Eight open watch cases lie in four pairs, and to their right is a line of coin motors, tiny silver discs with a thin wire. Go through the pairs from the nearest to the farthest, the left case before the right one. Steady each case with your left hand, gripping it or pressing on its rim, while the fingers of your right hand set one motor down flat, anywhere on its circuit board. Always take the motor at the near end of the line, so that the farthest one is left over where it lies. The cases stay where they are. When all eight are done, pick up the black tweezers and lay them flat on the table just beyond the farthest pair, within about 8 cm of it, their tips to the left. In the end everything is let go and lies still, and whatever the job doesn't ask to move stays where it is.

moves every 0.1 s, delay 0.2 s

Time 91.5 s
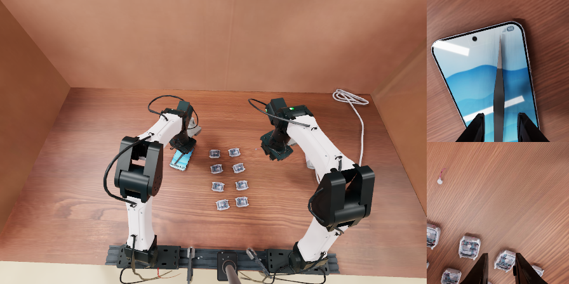C562 R558687336499600498552498415020 L472710353501600504584501446024

L502513501497503501500
L505522491493502501500
L504525490492501501500
L503527490491501501500
L502527490491501502500
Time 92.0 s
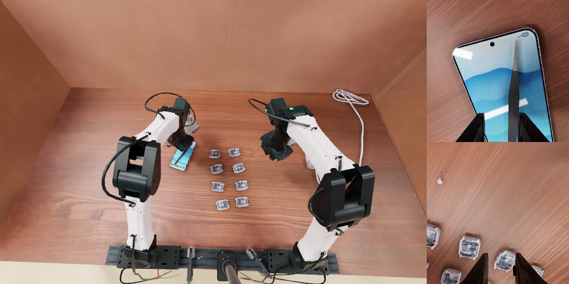C562 R558687336499600497552498415020 L471708355502600506583502444024

L502524491492501501500
L503520493494501501500
L503517493494501501500
L503517493494501501500
L503517493494501501500
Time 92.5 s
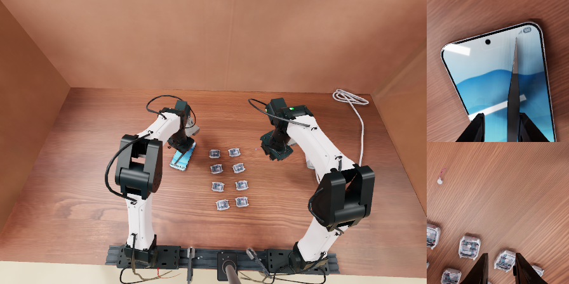C562 R558687336499600497552498415020 L471712354501600503583501444024

L503516493494501501500
L502513496496501501500
L502510497497501501500
L502510497497501501500
L501510497497501500500
L501510497497501500500
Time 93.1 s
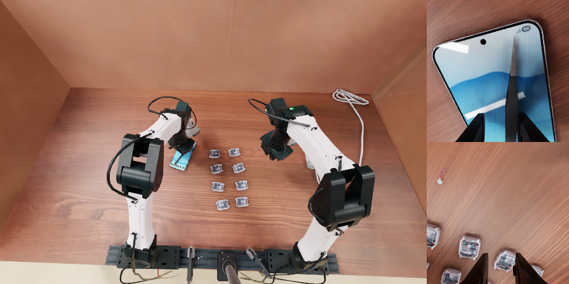C562 R558687336499600498552498415020 L471713354500600501583500444024

L501510497497501500500
L502508497497501500484
L501507497497500500484
L500506498497500501493
L498505499
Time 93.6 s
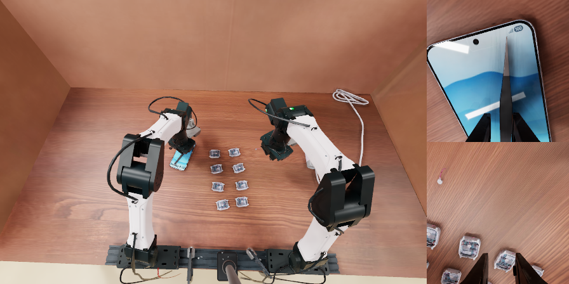C562 R558687336499600498552498415020 L472713353501600500582499443007

L498498503501500500500
L499491506504500499500
L502478509505496499500
L506464512506493498500
L515458516506482497500
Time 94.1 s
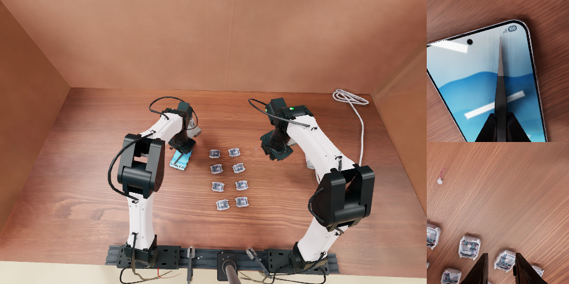C562 R558687336499600498552498415020 L472713353501600500583499444006

L524455521508472496500
L533458522508461494500
L537464520507453493500
L539471519507449491500
L539479517505446491500
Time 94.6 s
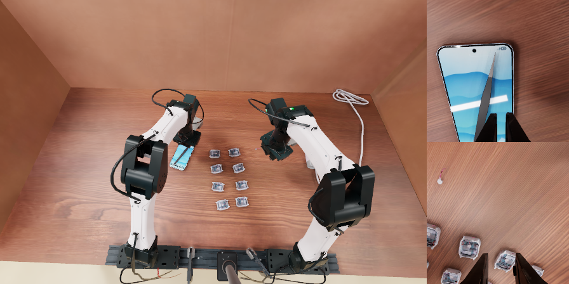C562 R558687336499600498552498415020 L481702357502600504596499473006

L538487515503445490500
L538491515503445490500
L538494515502444490500
L538495516503444490500
L538497517503444491500
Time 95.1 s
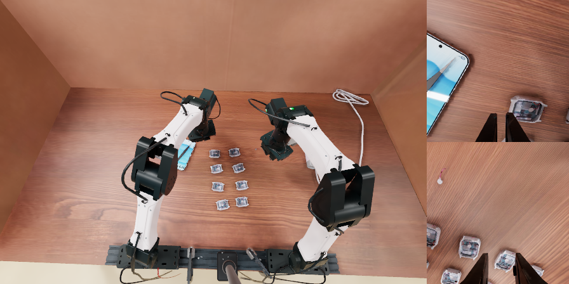C562 R558687336499600498552498415020 L495698360506599510595491529006

L537500517503444491500
L535505518504444492500
L533509517504444492500
L528515517504449493500
L525519517505454494500
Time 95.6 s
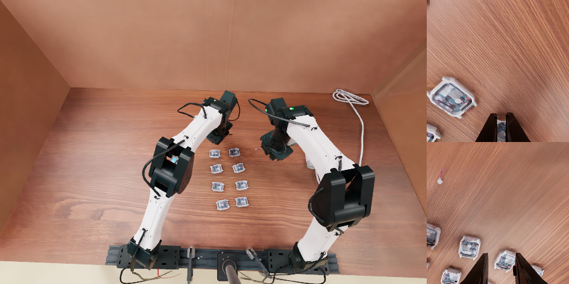C562 R558687336499600498552498415020 L512701363507599515557484581006

L514522512503466497500
L505523507502477499500
L500518507502487499500
L498515506502492500500
L496516501500496501500
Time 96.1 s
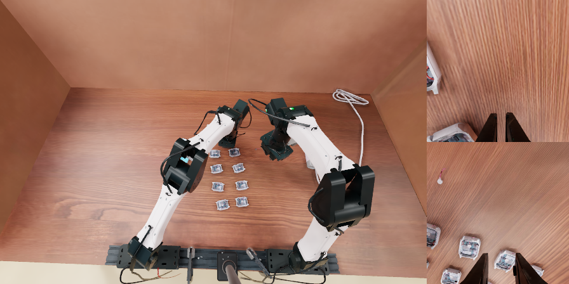C562 R558687336499600498552498415020 L521712366504598519515481597006

L495519499499498502500
L495515499
L495510499
L496506500
L496504500
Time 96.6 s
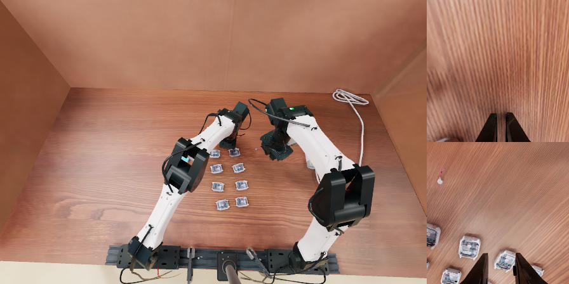C562 R558687336499600498552498415020 L521716366504598519512481597006

L496504501
L496504500
L496504500
L497503500
L498502500
L498502500
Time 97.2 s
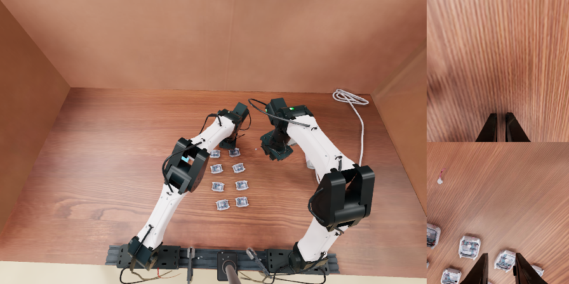C562 R558687336499600498552498415020 L521717366503598519512481597006

L500491502502499499500
L501480504504499498500
L502471506506500497500
L502463507508500496500
L496458505507507498500
L490453503506515499500
L481454500505527501500
L471459496504537503500
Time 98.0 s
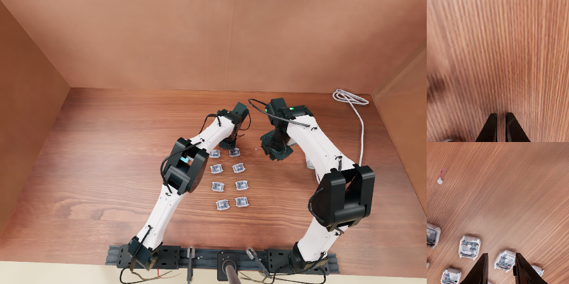C562 R558687336499600498552498415020 L520714366504598521516479597006

L465465494503545504518
L465468493503551504518
L467470492502555504510
L468472492503558504500
L467473491503559505500
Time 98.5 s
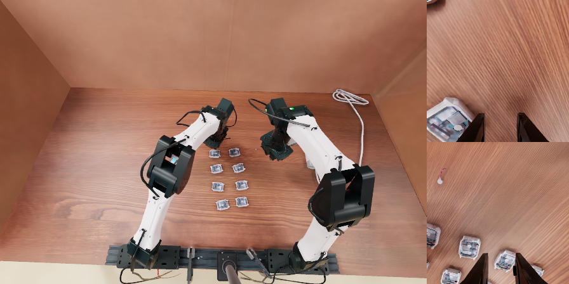C562 R558687336499600498552498415020 L506709362505599516555484582023

L466475489502559505500
L465476489502559505500
L465477489502559505500
L465478489503559505500
L465479490503559505500
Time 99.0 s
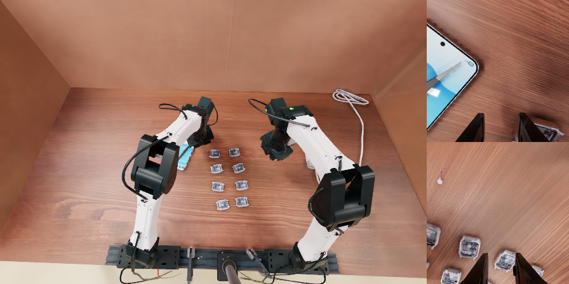C562 R558687336499600498552498415020 L490708358505600508595493531024

L467479490503555504500
L469481492503551504500
L471482495503544503500
L471483497503538503500
L480490499503526502500
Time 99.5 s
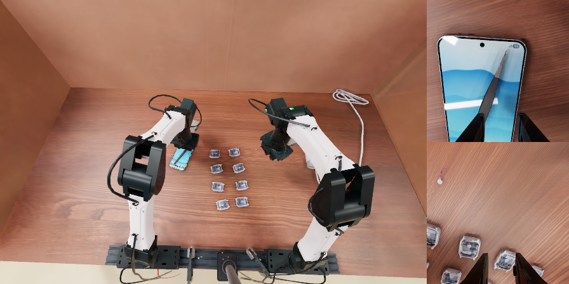C562 R558687336499600498552498415020 L476708354502600503595499469024

L490497500503516501500
L502498500503508499500
L508498502504504499500
L507495502503502499500
L506493502503502499500
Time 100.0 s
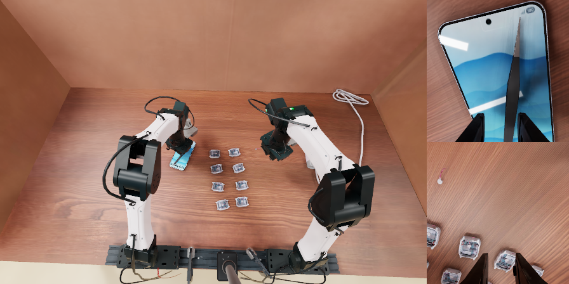C562 R558687336499600498552498415020 L469711352500600501585500447024

L504491503503501498500
L503491503503501498500
L503491503503501498500
L503491503503501499500
L503491503
L502490503
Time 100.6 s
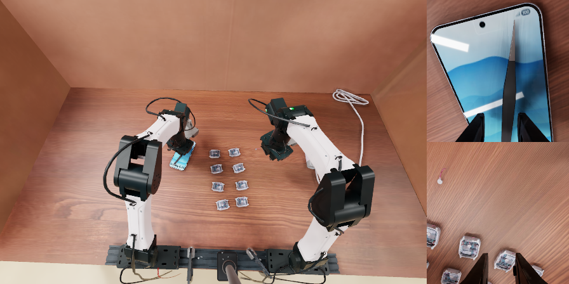C562 R558687336499600498552498415020 L470712352500600501584501446024

L502491503
L501492503
L501495501
hold
hold
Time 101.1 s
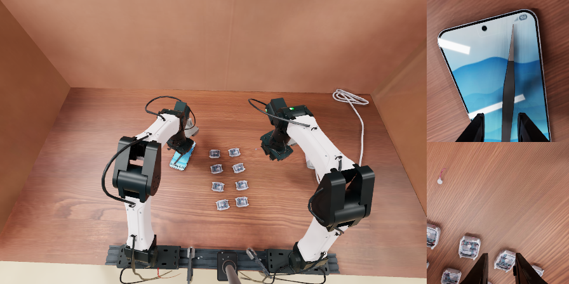C562 R558687336499600498552498415020 L470710353501600504584501446024

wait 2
L500505498498501500500
L500511496496502500500
L500515495495502500500
L500519494494501501500
L500521493494500501500
L500522493493500501500
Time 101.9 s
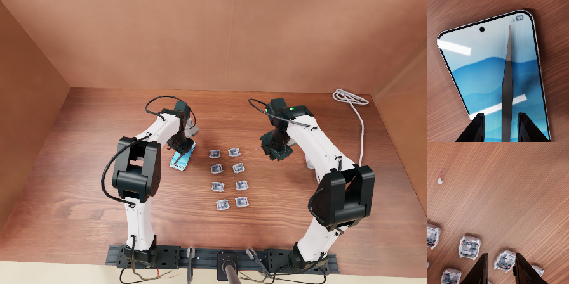C562 R558687336499600498552498415020 L471710352501600504583502444024

L499521493493500501500
L499520494494500501500
L499518494494500500500
L499517494495500500500
L499517495495500500500
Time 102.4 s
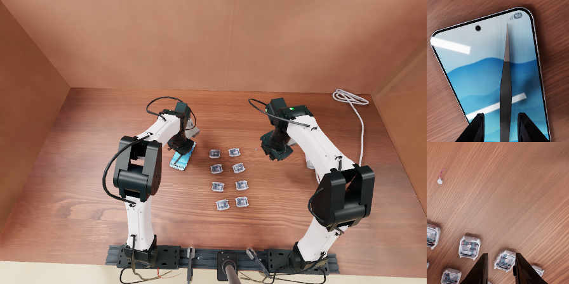C562 R558687336499600498552498415020 L471711352500600502583501444024

L499514495495500500500
L500509497
L500503499
L501503500
L501502500499499500483
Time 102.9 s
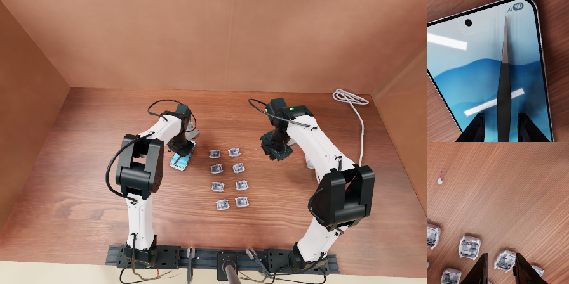C562 R558687336499600498552498415020 L471714351500600499583500444024

L501501500499499500483
L499501501499499500493
L499500501
L499499501
L500498501
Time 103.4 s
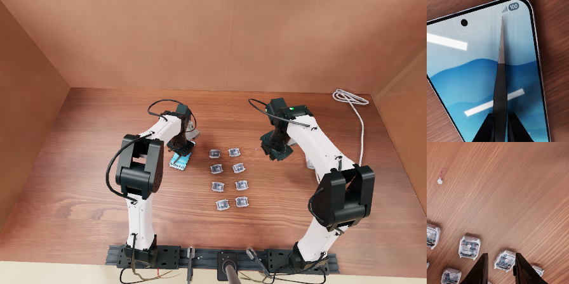C562 R558687336499600498552498415020 L471714351500600499583499444009

L500492504503500500500
L501485507505499499500
L504472511506496499500
L507458514507493498500
L517452519508481497500
L527449525510470495500
L535453524510459494500
L539458523509452492500
L540465522508447492500
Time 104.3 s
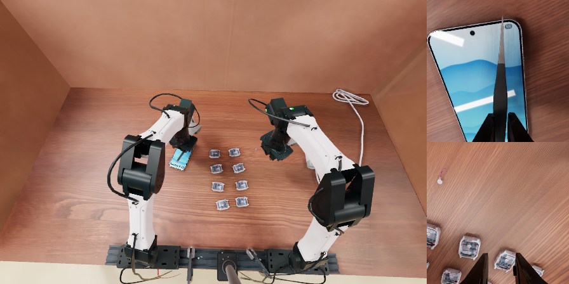C562 R558687336499600498552498415020 L477706353501600500592499462009

L540472521507445491500
L540481519505443491500
L539489516503443491500
L538494516502442491500
L537495517502442491500
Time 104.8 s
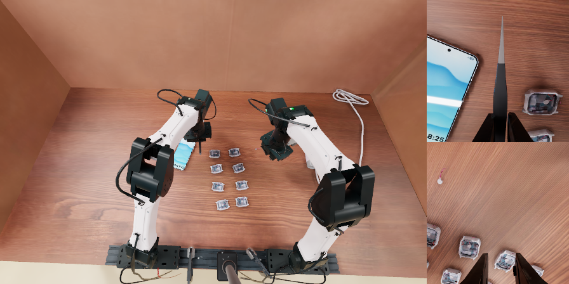C562 R558687336499600498552498415020 L492698359506599510599492515009

L537496518503442491500
L537498518503442491500
L535503518503442492500
L534508519504442493500
L529514517504447494500
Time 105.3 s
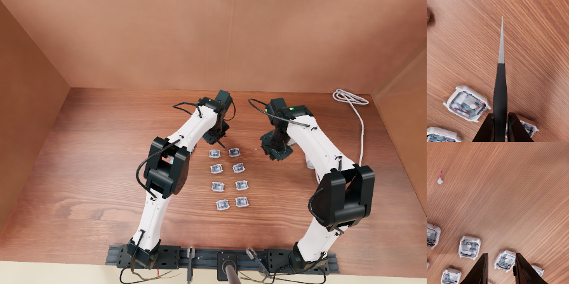C562 R558687336499600498552498415020 L509700362509599514568484571009

L524518516504452495500
L514520512503464497500
L505521509502475499500
L500517508503484500500
L499513507503490500500
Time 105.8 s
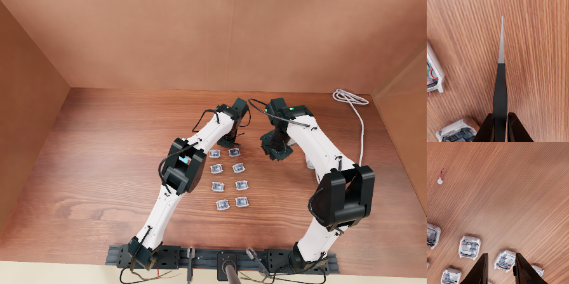C562 R558687336499600498552498415020 L520712364504599516519483597009

L498512504502494501500
L496515500501496502500
L496512499500497502500
L496508498500497502500
L496504500500497502500
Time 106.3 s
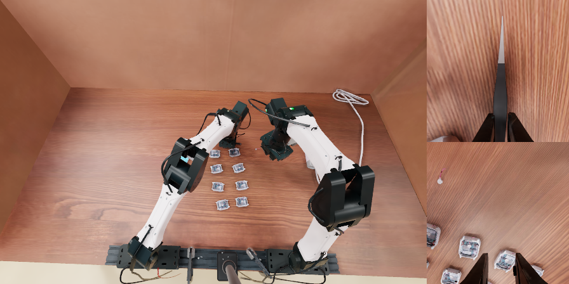C562 R558687336499600498552498415020 L521716366504598519513481597009

L497503500500498502500
L497503500
L497502501
L497502501
L497502501
L499494504503498501514
L501485508505498499514
L502478508505498499509
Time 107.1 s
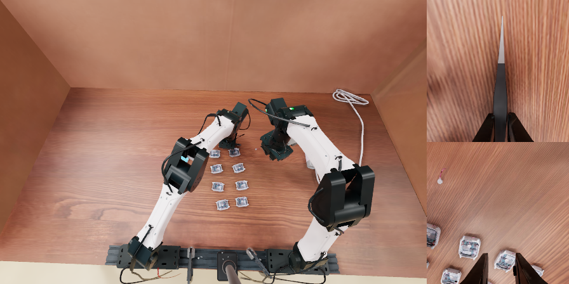C562 R558687336499600498552498415020 L521716366504598520513480597013

L503472506505498498500
L504463508507498496500
L505454510509498495500
L500443508508497495500
L493435505507496496500
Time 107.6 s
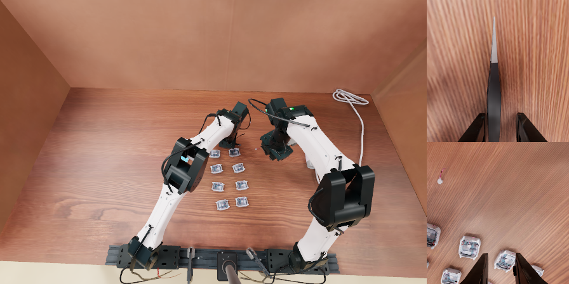C562 R558687336499600498552498415020 L521716367504598521513478597022

L477432498505494497500
L465431495504491498500
L440424487502489500500
L424423480500489501500
L433437483501489501500
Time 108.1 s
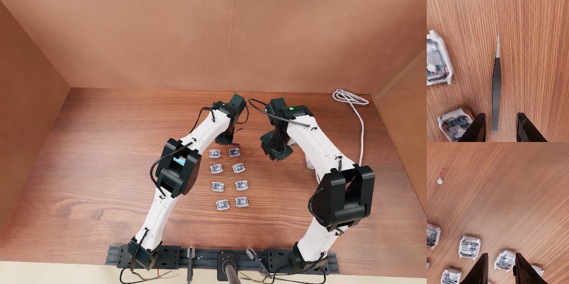C562 R558687336499600498552498415020 L514700364503598520509479597022

L449453488503491500500
L477481495503494500500
L495501499501496500500
L501502500501497500500
L500498502502497500500
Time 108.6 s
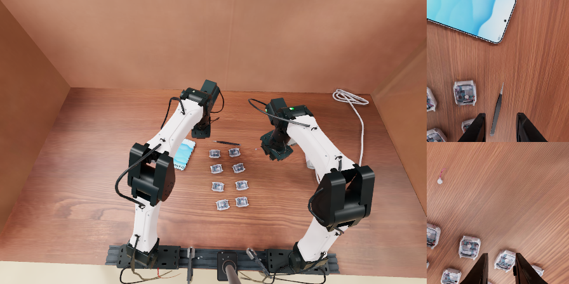C562 R558687336499600498552498415020 L493685360499598518497482598022

hold
hold
hold
hold
hold
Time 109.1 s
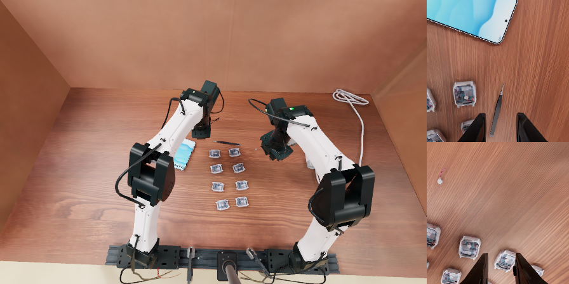C562 R558687336499600498552498415020 L493685360500598519496481598022

L499498500
L499498500
L499497500
L499497500
L500497500
